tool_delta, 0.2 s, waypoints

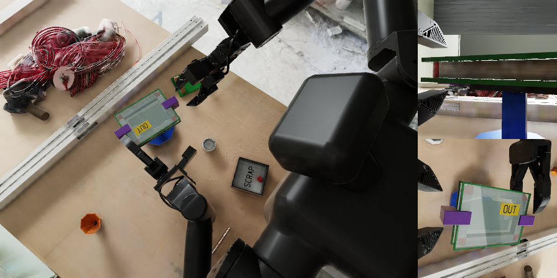R -78 791 371, -56 81 -17, -60 -26 76, 52. L -269 835 231, -75 -3 66, -3 100 2, 62. Camera 964, 0 96 27, 100 0 0

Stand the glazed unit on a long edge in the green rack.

R501479500489505487502 L484500487499499501501
